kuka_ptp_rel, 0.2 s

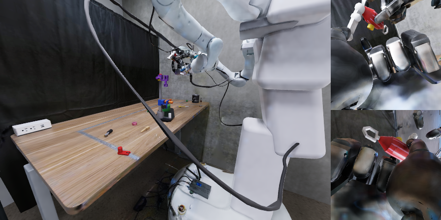R joints -60 -42 1 -144 -7 -9 24, 448 -11 441, 19 85 -49, -88 -8 -47, 27, tips -22 -143 244, -22 -182 245, -5 -143 145, 21 -137 143, 37 -147 131. L joints -50 49 150 -163 154 -68 -66, 424 52 409, 64 -29 72, 34 -73 -59, 22, tips -42 150 229, -41 182 227, -20 155 132, 0 156 130, 15 166 116. Camera 20 779 294, 52 -82 -26, -84 -54 0

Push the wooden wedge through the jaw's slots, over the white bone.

R: GRIP(0.0)
L: PTP_REL {A1 0.99, A2 -0.04, A3 0.74, A4 0.04, A5 0.54, A6 -0.45, A7 -1.04}
L: GRIP(25.0)
